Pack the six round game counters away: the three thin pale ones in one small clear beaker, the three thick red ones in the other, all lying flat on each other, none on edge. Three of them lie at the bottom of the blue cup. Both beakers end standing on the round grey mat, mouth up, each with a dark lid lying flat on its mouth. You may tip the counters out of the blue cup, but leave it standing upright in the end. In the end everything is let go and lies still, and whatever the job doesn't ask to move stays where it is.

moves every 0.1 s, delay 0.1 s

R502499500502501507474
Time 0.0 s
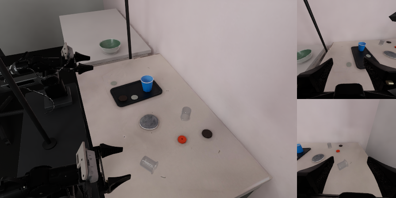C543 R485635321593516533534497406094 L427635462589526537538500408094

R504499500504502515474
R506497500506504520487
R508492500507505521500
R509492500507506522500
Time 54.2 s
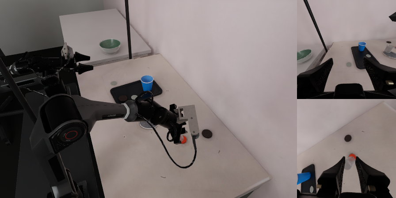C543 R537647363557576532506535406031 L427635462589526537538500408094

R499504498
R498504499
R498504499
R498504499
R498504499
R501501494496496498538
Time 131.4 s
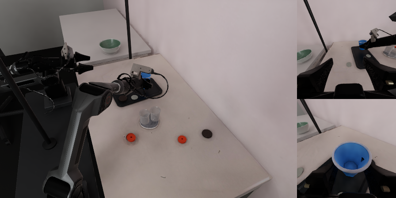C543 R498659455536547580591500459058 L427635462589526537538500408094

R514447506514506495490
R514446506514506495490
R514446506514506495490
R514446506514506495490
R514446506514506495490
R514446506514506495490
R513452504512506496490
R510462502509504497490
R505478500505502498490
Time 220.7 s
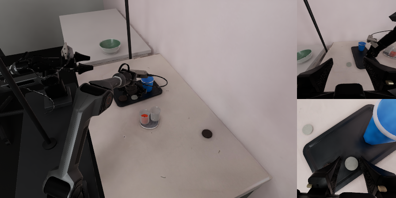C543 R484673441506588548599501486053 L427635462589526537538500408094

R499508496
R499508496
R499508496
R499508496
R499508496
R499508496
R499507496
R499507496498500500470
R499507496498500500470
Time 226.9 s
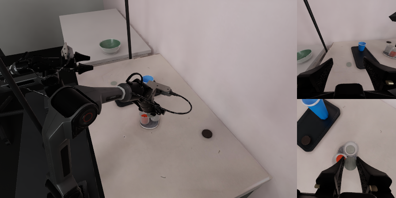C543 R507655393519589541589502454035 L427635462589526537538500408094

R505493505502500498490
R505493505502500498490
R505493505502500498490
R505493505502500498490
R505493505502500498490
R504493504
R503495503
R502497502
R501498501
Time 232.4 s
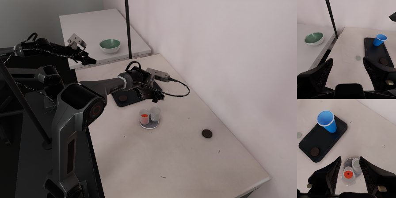C543 R503650411519587546591501459052 L424636476562560550564498424094

R481501522502497500500 L501488513496494503500
R480501526502496499500 L501489514495493504500
R475500532503495499500 L501489517493491505500
R480499525503496499500 L500489514495493503500
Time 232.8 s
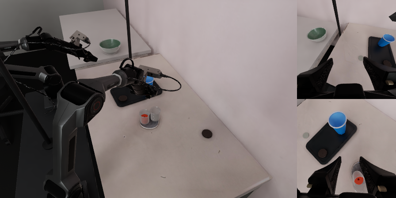C543 R496652420517586548593502464052 L424636481554568550570497428094

R480499524503496499500 L499490515495493503500
R479498527503496499500 L498491517495492504500
R475498532504495499500 L499492519494491505500
R481497525503496499500 L500491514495493503500
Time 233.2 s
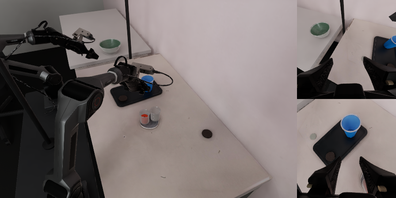C543 R489653427515585550595502468052 L424636485547573549575497434094

R481497525503496499500 L498492515495492504500
R480496528504496498500 L496493517494491504500
R475496532504495498500 L495494520493490505500
R481495524504496499500 L496492515495493504500
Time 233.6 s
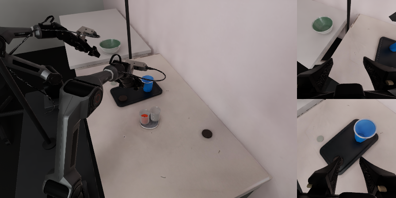C543 R482654436513584552596502473052 L423637490538579547580497441094

R481493525504496499500 L496493515495493504500
R480492528504496499500 L494495517494491504500
R475492532505496499500 L493495520493490504500
R480493522503496499500 L494494514495492503500
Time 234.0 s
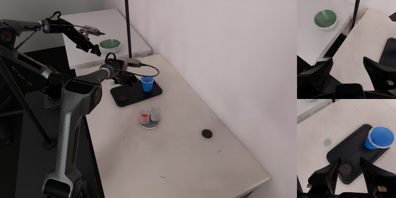C543 R474656445510583555597503478052 L422639496529585543585497448094

R480492522503496499500 L493495513494492504500
R479490526503496498500 L491496515493491504500
R475489531504495498500 L489497518492490505500
R481489522504496499500 L491494513495492504500
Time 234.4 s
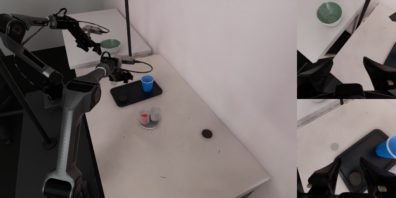C543 R466657454508582557598503483052 L421642502521590539589498455094

R481488522504496499500 L490495512494492504500
R481487524504496499500 L489496513493491504500
R480485526504496499500 L487496514493491504500
R480485522504496499500 L488495511494492503500
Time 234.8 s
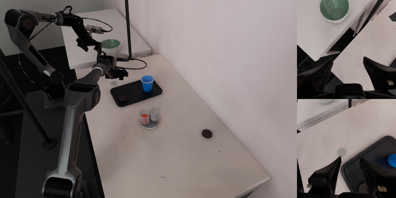C543 R459659463505580559599502488052 L419645507514593533593499463094

R485488516504497499500 L491492504496494502500
R490489512504498499500 L494489499498496501500
R494489510504499499500 L496487496
R496487509504499499500 L496486496
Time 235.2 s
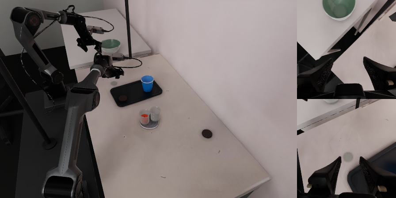C543 R453662468503580560600502492052 L417647510511595530594500467094

R497485508504499499500 L495486496
R497484507504499499500 L495486495
R498483507504499499500 L495486495
R497483507504499499500 L495486495
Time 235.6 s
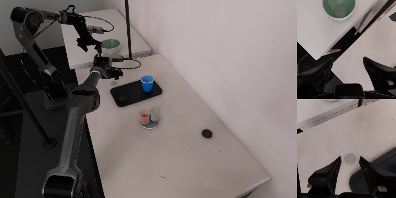C543 R451665470503580560600502493052 L417647510511595530595500467094

R498482506504499499500 L495486495
R499480504504499499500 L495486495
R500478503504500499500 L496488496
R501477503504500499500 L497492497
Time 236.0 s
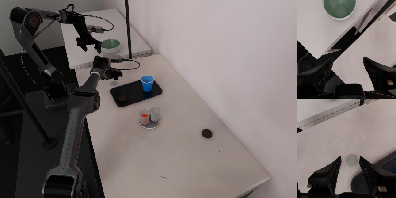C543 R450667471502580560600502493052 L417645509510595529595500468094

R502476503504500499500 L498496499
R502477503504500499500 L498497499
R502477502504500499500 L498497499
R502477502504500499500 L498497499
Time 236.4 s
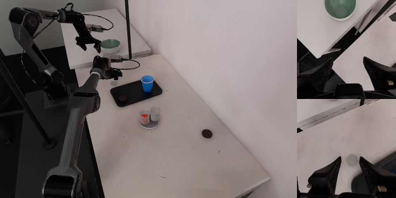C543 R450666471502580560600502493052 L417644509510595529595500469094

R502477502504500499500 L499497499
R502477502504500499500 L499498499
R502477502504500499500 L499498500
R502477502504500499500
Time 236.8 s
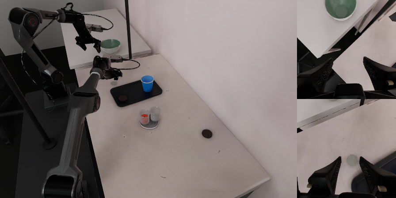C543 R450666471502580560600502493052 L417644509510595529595500469094

R502478502504500499500
R502481502503500499500
R501489501
R501494500
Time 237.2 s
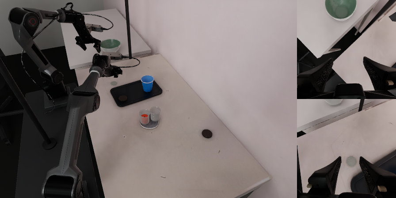C543 R451662472503578562600502493052 L417643509510595529595500469094

R500496500
R500496500
R500496500
R500496500
R500496500
R500496500
R500497500
R501497500
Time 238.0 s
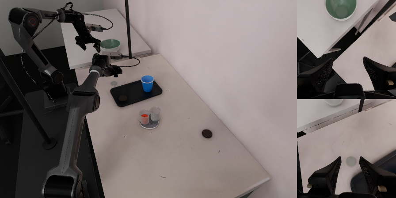C543 R451662472503578562600501493052 L416643509510595530595500469094

R501497500
R501497500
R502508502
R504519503
R504518503
R505522504501500501500
R506524503
R506522503
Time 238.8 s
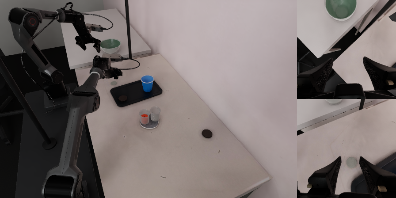C543 R450666472503578563600501494052 L416643509510595530595500469094

R505520502
R505518502
R505514502
R505513501
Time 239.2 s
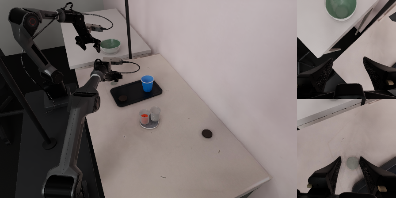C543 R450671473503578563600501494052 L416643509510595530595500469094

R504514499
R504514499
R505512499
R505508499
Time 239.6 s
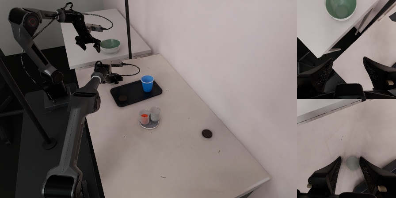C543 R450674473503577563600501494052 L416643509510595530595500469094

R505508498
R505508498
R505508498
R505508498
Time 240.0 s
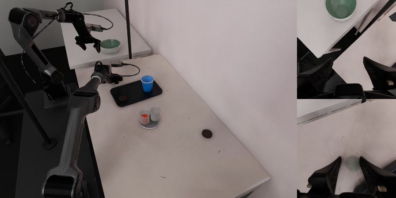C543 R450674473503577564600501495052 L416643509510595530595500469094

R505508498
R505508498
R505508498
R505508498
R505508498
R505508498
R505508498
R505508498
R505508498
R505508498
R505508498
R505508498
R505508498
R505508498
R505508498
R505508498
R504507498
R503507497
R502507497
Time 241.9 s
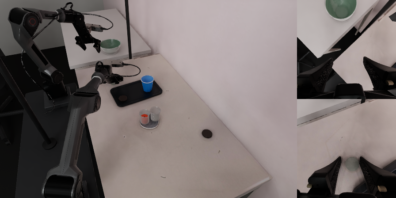C543 R451674473502576565600502494052 L416643509510595530595500469094

R502507497
R502507497
R502507497
R502508497498501500470
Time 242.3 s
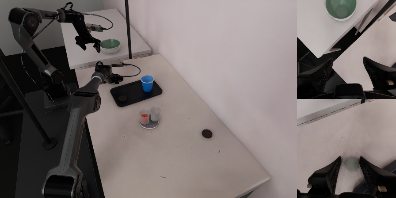C543 R451674473502576565600502494052 L416643509510595530595500469094

R502507497498501500470
R499507498498501500483
R497507498498500500489
R497507498498500500489
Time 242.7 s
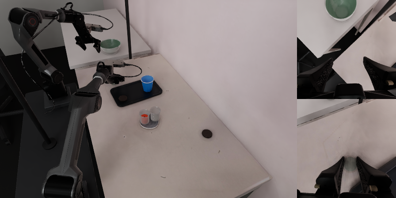C543 R453674473503576565600502493035 L416643509510595530595500469094

R497507498498500500489
R497506498
R497507498
R497506498
R497506498
R497506498
R497506498
R497506498
R497506498
R497506498
R497506498
R497506498
R497506498
R497506498
R497505498
R498505498
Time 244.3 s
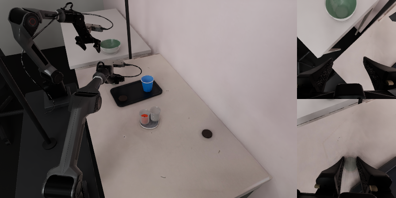C543 R453674473503576565600502493035 L416643509510595530595500469094

R498505498
R498505498
R498505498
R498505498
R500480498501500500490
R503455498503500499490
R512439490
R520424486504501500490
R519431494507501499490
